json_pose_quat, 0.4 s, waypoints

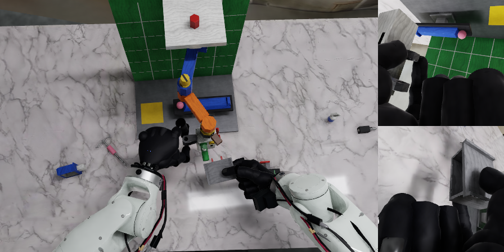R 347 -120 127, 29 96 3, -15 1 99, 25, tips -15 -137 197, -4 -166 190, -30 -137 94, -13 -136 82, 2 -128 80. L 418 -23 160, 15 -75 -65, 99 16 4, 16, tips -27 154 183, -18 167 177, -29 139 86, -18 136 76, 1 130 70. Camera 165 -24 1124, 29 0 -96, -2 -100 0
{"right": {"position": [0.347, -0.120, 0.127], "rotation": [0.155, 0.051, 0.694, 0.701], "gripper": 0.025, "thumb": [-0.015, -0.137, 0.197], "index": [-0.004, -0.166, 0.190], "middle": [-0.030, -0.137, 0.094], "ring": [-0.013, -0.136, 0.082], "little": [0.002, -0.128, 0.080]}, "left": {"position": [0.418, -0.023, 0.160], "rotation": [0.330, 0.594, 0.687, -0.257], "gripper": 0.016, "thumb": [-0.027, 0.154, 0.183], "index": [-0.018, 0.167, 0.177], "middle": [-0.029, 0.139, 0.086], "ring": [-0.018, 0.136, 0.076], "little": [0.001, 0.130, 0.070]}}

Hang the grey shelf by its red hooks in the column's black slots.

{"right": {"position": [0.359, -0.106, 0.131], "rotation": [0.153, 0.071, 0.687, 0.707], "gripper": 0.000}, "left": {"position": [0.418, -0.024, 0.161], "rotation": [0.330, 0.593, 0.688, -0.257], "gripper": 0.000}}
